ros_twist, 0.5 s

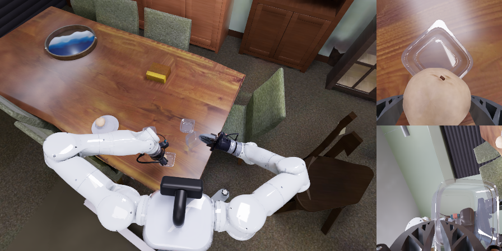R 405 -61 238, 15 96 25, -22 28 -93, 3. L 320 149 110, 13 -12 -98, -70 -72 0, 54. Camera -101 -21 1208, 51 3 -86, 8 -100 1

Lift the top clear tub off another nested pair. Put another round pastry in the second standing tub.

right_twist: {linear: {x: 0.001, y: -0.001, z: 0.001}, angular: {x: 0.00, y: 0.00, z: 0.00}}
right_gripper: {position: 0.000}
left_twist: {linear: {x: 0.031, y: -0.029, z: -0.042}, angular: {x: 0.00, y: 0.00, z: -0.05}}
left_gripper: {position: 0.054}
